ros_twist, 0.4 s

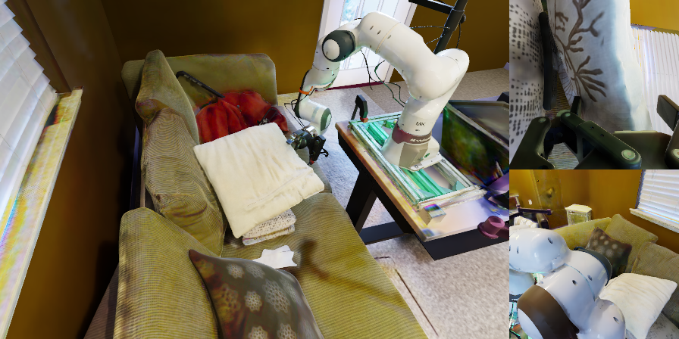R 392 -216 252, 80 58 15, -19 1 98, 88. Camera 756 655 1065, -18 -69 -70, -97 25 0

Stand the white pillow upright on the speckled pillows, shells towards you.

twist: {linear: {x: -0.002, y: 0.006, z: 0.024}, angular: {x: -0.44, y: -0.11, z: -0.02}}
gripper: {position: 0.088}
